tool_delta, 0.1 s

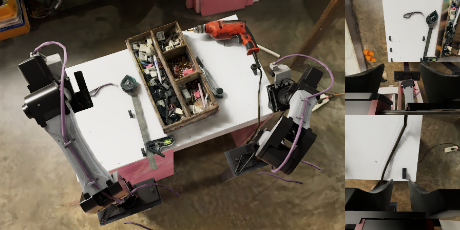R 384 1107 398, -19 89 41, 94 4 35, 37. L -289 838 290, -15 90 42, 94 0 34, 87. Camera 1151, 0 95 30, 100 0 0

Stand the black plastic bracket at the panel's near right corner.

R541507452495506497501 L500500500500500500500
